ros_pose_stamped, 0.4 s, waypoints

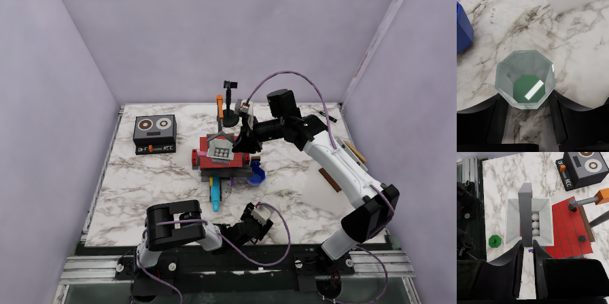R 299 4 309, 10 89 -44, 99 -15 -8, 12. L 166 -105 23, 64 -68 -36, -72 -69 0, 54. Camera -158 45 954, 56 -2 -83, -2 -100 2
right_pose: {position: {x: 0.2986, y: 0.0039, z: 0.3088}, orientation: {x: -0.657, y: -0.539, z: -0.378, w: 0.368}}
right_gripper: {position: 0.0119}
left_pose: {position: {x: 0.1656, y: -0.1053, z: 0.0232}, orientation: {x: 0.757, y: -0.324, z: 0.521, w: 0.224}}
left_gripper: {position: 0.0543}

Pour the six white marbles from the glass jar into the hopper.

right_pose: {position: {x: 0.3084, y: 0.0012, z: 0.3063}, orientation: {x: -0.669, y: -0.530, z: -0.382, w: 0.354}}
right_gripper: {position: 0.0000}
left_pose: {position: {x: 0.1707, y: -0.1016, z: 0.0230}, orientation: {x: 0.755, y: -0.317, z: 0.533, w: 0.214}}
left_gripper: {position: 0.0139}
